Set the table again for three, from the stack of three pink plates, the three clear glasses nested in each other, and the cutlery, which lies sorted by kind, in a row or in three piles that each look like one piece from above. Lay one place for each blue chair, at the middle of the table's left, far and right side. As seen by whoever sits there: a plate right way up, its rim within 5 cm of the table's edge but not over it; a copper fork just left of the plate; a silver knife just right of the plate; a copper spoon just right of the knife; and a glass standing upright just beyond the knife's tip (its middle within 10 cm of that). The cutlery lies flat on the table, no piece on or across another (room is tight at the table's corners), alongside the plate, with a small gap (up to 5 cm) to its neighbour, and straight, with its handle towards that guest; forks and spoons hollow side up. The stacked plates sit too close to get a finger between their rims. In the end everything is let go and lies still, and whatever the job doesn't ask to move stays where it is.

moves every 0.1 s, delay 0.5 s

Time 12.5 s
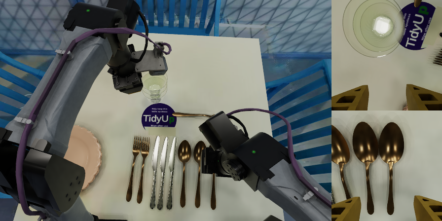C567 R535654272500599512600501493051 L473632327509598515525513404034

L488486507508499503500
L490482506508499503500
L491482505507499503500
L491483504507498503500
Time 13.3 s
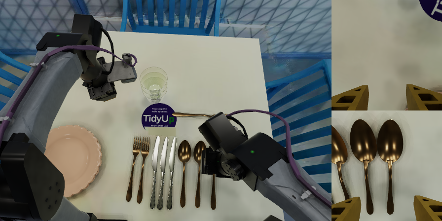C567 R536654272500599511600501492051 L455644328504598519534517408034

L499502501
L500502501
L500502501
L501502501
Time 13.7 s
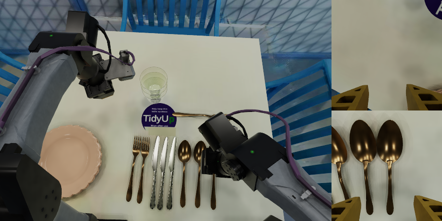C567 R536654272501599511600500492051 L454640329503597525535522409034

L501502501
hold
L501502501
hold
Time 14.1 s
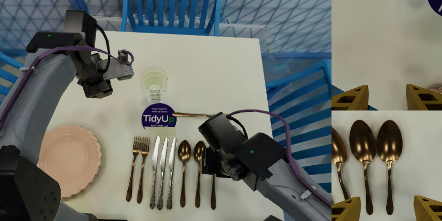C567 R536654272501599511600500492051 L453639329502597525535523409034

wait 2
R498506502500499502494
R495512503500499503494
R496529500497499504483
R496542497494499504486
R497546495493499504487
R497542497495500505494
R497530498497500505500
R498521497497500504500
R497511498498500504500
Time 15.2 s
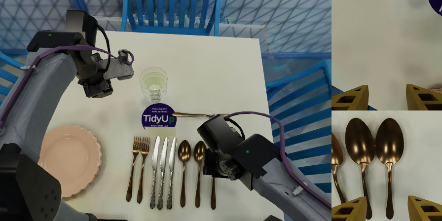C567 R536660271502600509600499492035 L453640329502597525535523409034

R497506499498500504500
R497503499499499504500
R497502498498499504500
R498502497498499503500
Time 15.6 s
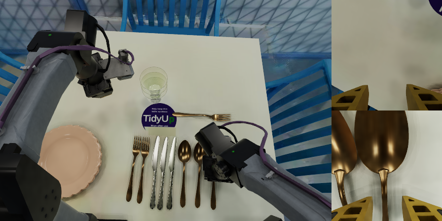C567 R538673269504600503600496491026 L453640329502597525535523409034

R498502497497500503500
R498502497498500503500
R499501498
hold
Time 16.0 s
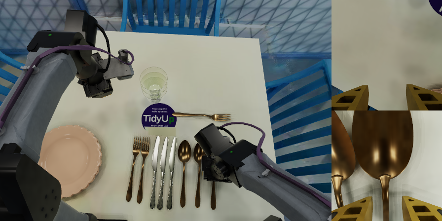C567 R537675269503600503600497491026 L453640329502597525535523409034

hold
hold
hold
hold
